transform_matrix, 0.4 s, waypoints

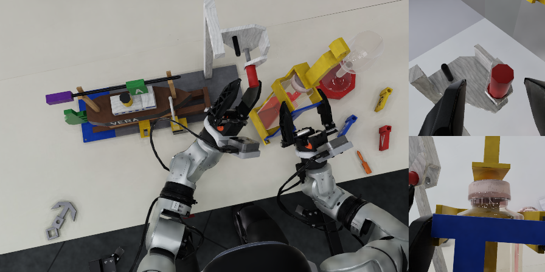R 303 -179 169, 88 8 46, 22 -94 -26, 74. L 333 -73 230, 48 -56 67, 0 -77 -64, 44. Camera 142 39 844, 19 -4 -98, -19 -98 0
right matrix: -0.412 0.220 0.884 0.303 -0.331 -0.940 0.079 -0.179 0.849 -0.261 0.460 0.169; gripper: 0.074
left matrix: -0.875 0.003 0.484 0.333 -0.312 -0.769 -0.558 -0.073 0.371 -0.639 0.674 0.230; gripper: 0.044

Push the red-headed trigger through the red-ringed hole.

right matrix: -0.413 0.218 0.884 0.302 -0.331 -0.941 0.078 -0.180 0.849 -0.260 0.460 0.169; gripper: 0.054
left matrix: -0.872 0.022 0.489 0.347 -0.337 -0.752 -0.567 -0.088 0.355 -0.659 0.663 0.242
